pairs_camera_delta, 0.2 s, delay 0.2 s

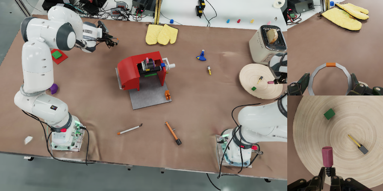R 894 -95 1172, 19 49 85, -10 -85 52, 12. L -228 -428 1364, 64 -1 76, 52 75 -42, 78. Camera 1110, 1 -44 -90

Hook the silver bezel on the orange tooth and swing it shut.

R: position x=-72 y=-11 z=-41 rotation rx=+0.7 ry=-0.7 rz=+2.7 grip=-12 | L: position x=+5 y=-5 z=-31 rotation rx=-9.5 ry=+1.0 rz=-7.5 grip=-40
